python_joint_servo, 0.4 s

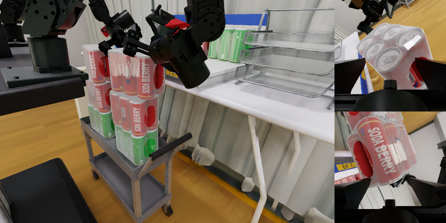R joints -35 126 51 -67 -68 -124, 241 -232 110, 26 93 -27, -85 35 38, 86. L joints -28 123 56 14 64 -96, 269 -74 116, -22 -92 -33, -82 36 -45, 86. Camera -86 -667 205, 61 65 -45, 73 -68 2
right.servo_j([-0.607, 2.193, 0.887, -1.174, -1.183, -2.172])
right.gripper.move(0.086)
left.servo_j([-0.492, 2.141, 0.973, 0.246, 1.123, -1.682])
left.gripper.move(0.086)

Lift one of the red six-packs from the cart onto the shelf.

right.servo_j([-0.562, 2.114, 0.857, -1.378, -1.090, -2.205])
left.servo_j([-0.508, 2.035, 0.984, 0.306, 1.190, -1.719])
